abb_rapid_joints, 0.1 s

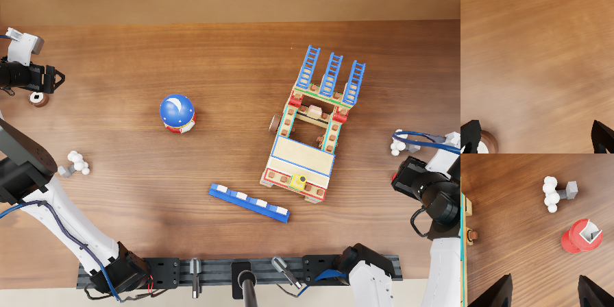R joints -30 48 47 -53 -1 -2, 202 -361 193, 51 -27 -82, -46 -89 1, 48. L joints 34 141 129 -56 25 46, 506 507 105, 53 -17 -83, -29 -96 2, 76. Camera 61 29 780, 30 -1 -95, -2 -100 0
T_ROB_R: MoveAbsJ [-29.9,48.3,46.6,-53.2,-1.5,-2.2], vmax, fine, tool0;
T_ROB_R: g_MoveTo 48.0;
T_ROB_L: MoveAbsJ [34.4,140.8,129.0,-55.9,25.2,46.0], vmax, fine, tool0;
T_ROB_L: g_MoveTo 75.6;

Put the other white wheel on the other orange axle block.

T_ROB_R: g_MoveTo 47.8;
T_ROB_L: MoveAbsJ [37.8,142.4,127.4,-53.5,22.2,43.3], vmax, fine, tool0;
T_ROB_L: g_MoveTo 76.5;
